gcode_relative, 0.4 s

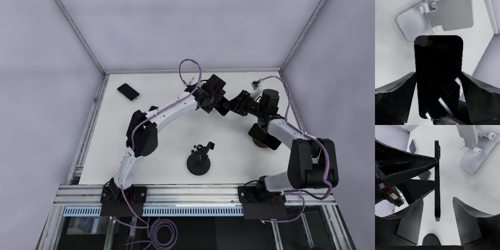R 376 -176 159, 69 65 -31, 24 -61 -75, 52. L 419 -120 149, 67 -20 -71, 49 -61 63, 71. Camera -127 5 847, 50 2 -87, 0 -100 -2

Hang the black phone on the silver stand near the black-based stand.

T1 G91 G1 X-0.5 Y0.3 Z0.0 A0.0 B0.0 C0.0 S51.7
T2 G91 G1 X0.6 Y-0.4 Z0.3 A0.2 B0.0 C0.2 S29.1
